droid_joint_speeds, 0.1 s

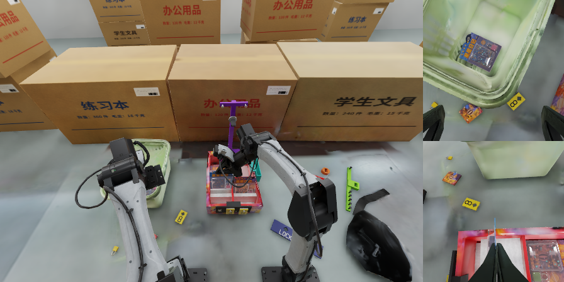R joints 19 106 96 -65 -48 -60, 331 47 207, -8 76 -65, 99 -1 -12, 2. L joints 24 73 87 -78 1 2, 248 311 273, 42 17 -89, 38 -93 0, 94. Camera -71 69 822, 68 1 -73, -1 -100 -2

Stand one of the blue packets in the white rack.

[0.00, -0.01, -0.04, 0.05, 0.01, 0.02, 1.00, 0.00, 0.00, 0.00, 0.00, 0.00, 0.00, 0.04]
